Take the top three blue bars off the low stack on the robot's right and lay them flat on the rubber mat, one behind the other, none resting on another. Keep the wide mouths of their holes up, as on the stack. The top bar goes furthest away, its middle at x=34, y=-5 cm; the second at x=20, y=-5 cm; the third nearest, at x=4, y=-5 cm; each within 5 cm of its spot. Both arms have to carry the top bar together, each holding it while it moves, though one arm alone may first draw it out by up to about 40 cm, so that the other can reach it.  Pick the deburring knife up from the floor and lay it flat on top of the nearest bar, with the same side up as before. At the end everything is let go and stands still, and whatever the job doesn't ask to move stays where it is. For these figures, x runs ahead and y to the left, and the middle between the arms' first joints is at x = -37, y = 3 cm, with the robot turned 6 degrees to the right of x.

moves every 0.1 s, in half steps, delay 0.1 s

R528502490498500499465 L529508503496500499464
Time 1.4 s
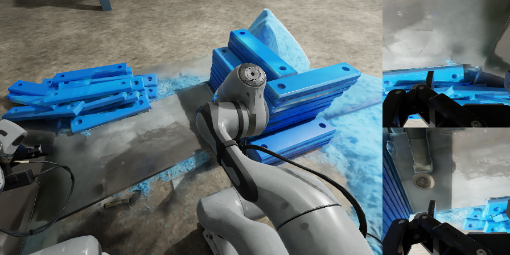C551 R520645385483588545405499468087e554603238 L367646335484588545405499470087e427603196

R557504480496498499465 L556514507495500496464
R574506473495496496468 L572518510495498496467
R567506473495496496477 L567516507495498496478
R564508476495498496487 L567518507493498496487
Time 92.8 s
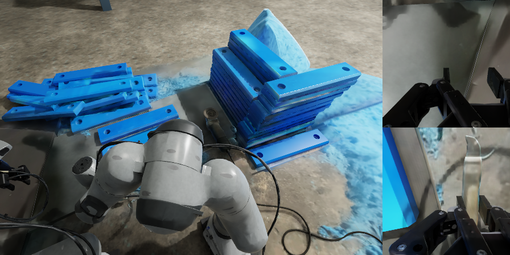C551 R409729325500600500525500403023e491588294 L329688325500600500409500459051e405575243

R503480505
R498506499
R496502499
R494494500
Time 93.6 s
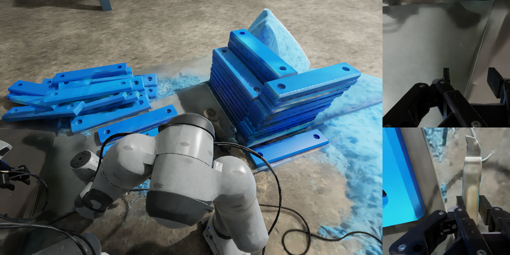C551 R410724327500600500525500403023e497584296 L329688325500600500409500459051e405575243

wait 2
R514486521500498500490
R528472543500496500490
R537464554500496500490
R538474552501494498490
R538488552503492499490
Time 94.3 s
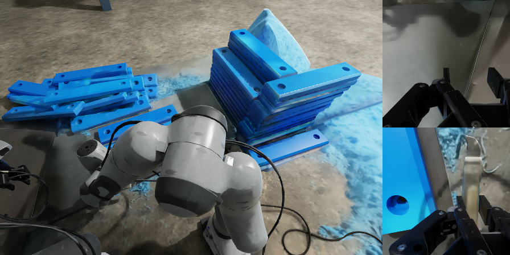C551 R415719335500600499528499404023e502582299 L329688325500600500409500459051e405575243

R537494554502494501490
R539494554499494502490
R539498554500492500490
R536502553502492501490
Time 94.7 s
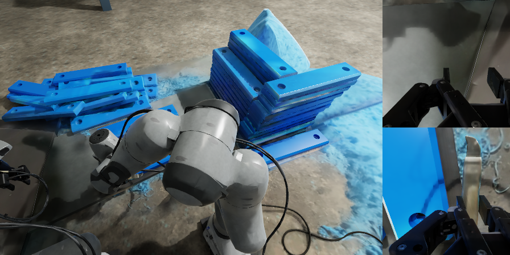C551 R423717346500600499532499405023e506580303 L329688325500600500409500459051e405575243

R536502553502494501490
R537500556500494500490
R539500556500492500490
R537500556500492500490
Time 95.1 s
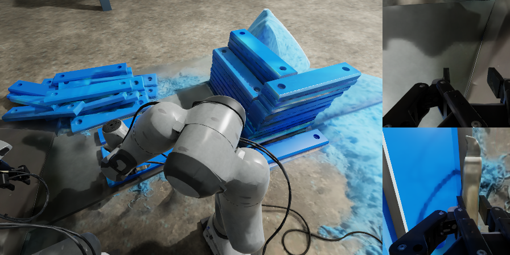C551 R431717358500600500537500407023e508580306 L329688325500600500409500459051e405575243

R536500553500494500490
R536502553500494500490
R536502553500492500490
R534504553500492500490
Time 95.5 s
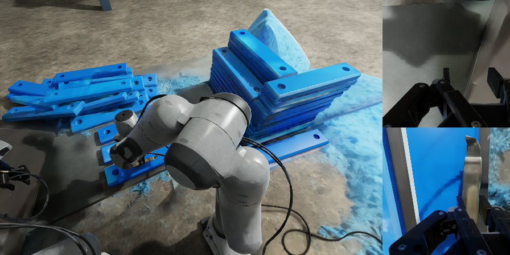C551 R439717369500600500542500409023e509580309 L329688325500600500409500459051e405575243

R532504552
R523512539500496500490
R515520526
R510524520502498501490
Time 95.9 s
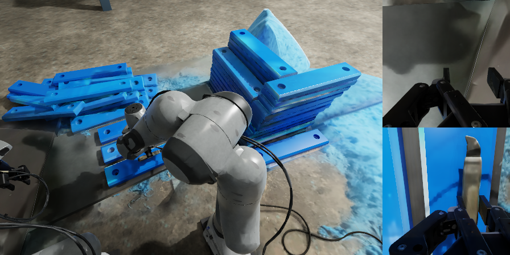C551 R445718378500600499545499411023e509580311 L329688325500600500409500459051e405575243

R505516516
R502514507
R501516503
R501520504
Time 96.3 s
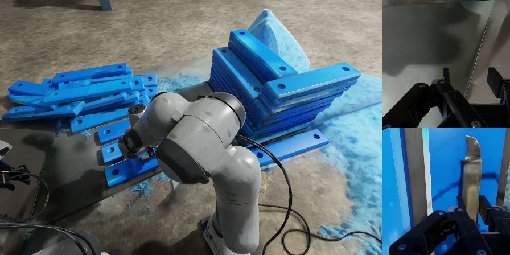C551 R446722380500600500546500411023e505582311 L329688325500600500409500459051e405575243

R499520504
R499514504e494504511
R499514504e494504511
R501512504
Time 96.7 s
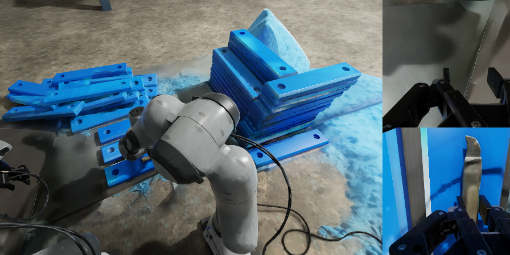C551 R446725380500600500546500411023e503583312 L329688325500600500409500459051e405575243

R499508502
R497506501
hold
hold
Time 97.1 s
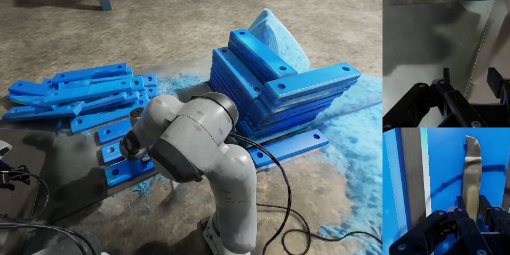C551 R447726380500600500546500411023e502583313 L329688325500600500409500459051e405575243

hold
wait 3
R500500500500498500524
R500500500500498500524
R500500500500500500524
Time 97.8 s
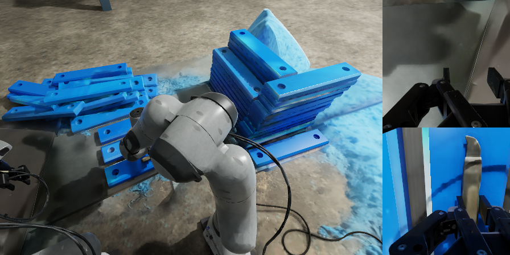C551 R446726381500600500546500411027e502583313 L329688325500600500409500459051e405575243

R501500498500500500515
R501500498500500500506
hold
hold
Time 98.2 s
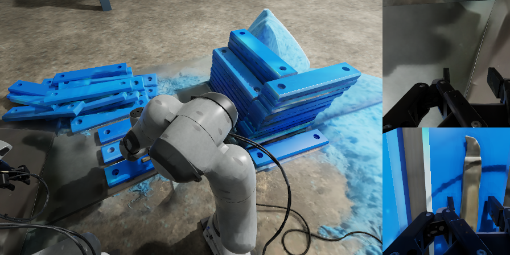C551 R446726380500600500546500411046e503583313 L329688325500600500409500459051e405575243

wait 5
R500480500
R500460500
R506444500
R512446502
R522440505
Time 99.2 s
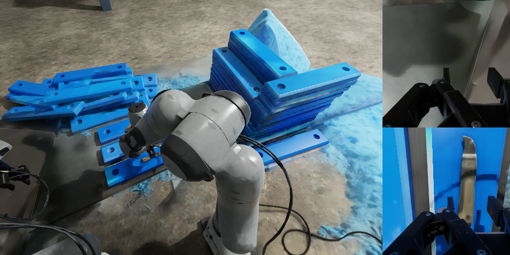C551 R446719381499600500546501411046e508581312 L329688325500600500409500459051e405575243

R525430506
R531418508
R533418508
R531422508
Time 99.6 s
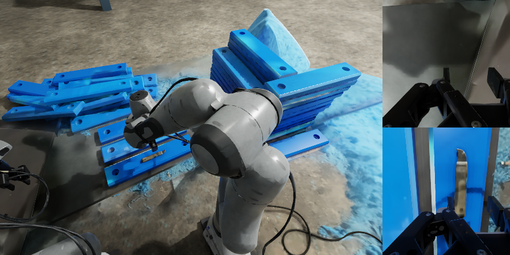C551 R451705382499600500546501411046e524577312 L329688325500600500409500459051e405575243

R531420510
R519452506
R508486502
R499510497
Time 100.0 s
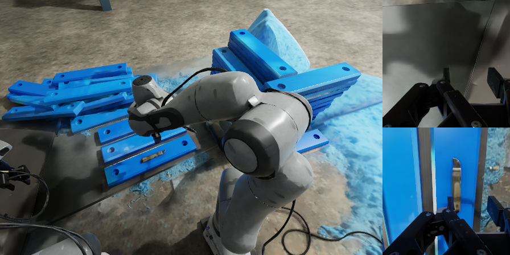C551 R456690384499600500546500411046e539576311 L329688325500600500409500459051e405575243

R496506501
hold
hold
hold
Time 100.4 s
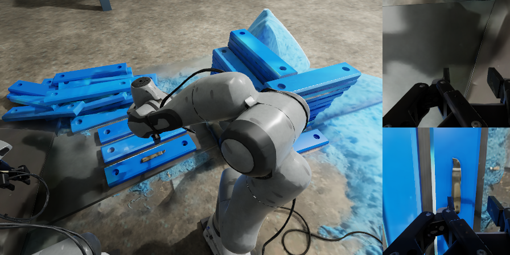C551 R456691383500600500546501411046e537576311 L329688325500600500409500459051e405575243

hold
hold
hold
hold
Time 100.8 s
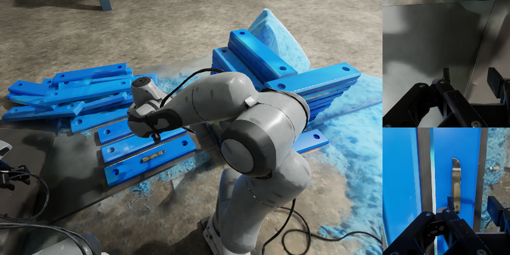C551 R456691384500600500546500411046e537576311 L329688325500600500409500459051e405575243

hold
hold
hold
hold
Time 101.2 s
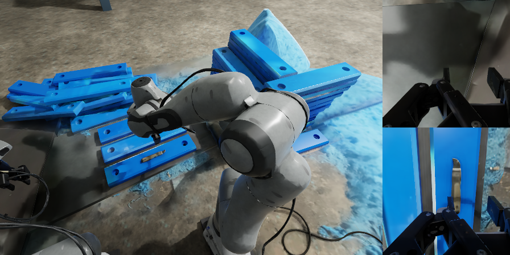C551 R456691384500600500546500411046e537576311 L329688325500600500409500459051e405575243

hold
hold
hold
hold
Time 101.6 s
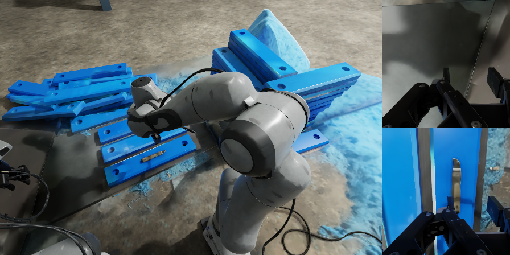C551 R456691384500600500546500411046e537576311 L329688325500600500409500459051e405575243

done
